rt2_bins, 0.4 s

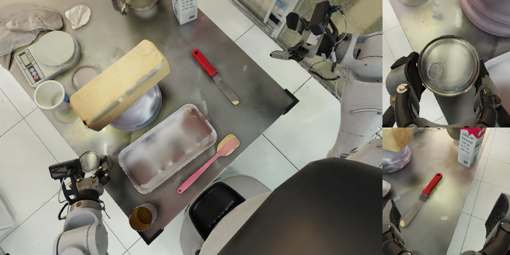R 355 -445 216, 89 37 -24, 38 -92 0, 121. L 467 188 77, 73 -39 -56, -46 -89 1, 70. Camera 229 -2 796, 16 -15 -98, -68 -74 0

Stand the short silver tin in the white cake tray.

0 128 128 128 128 128 128 0 108 96 154 129 128 107 192
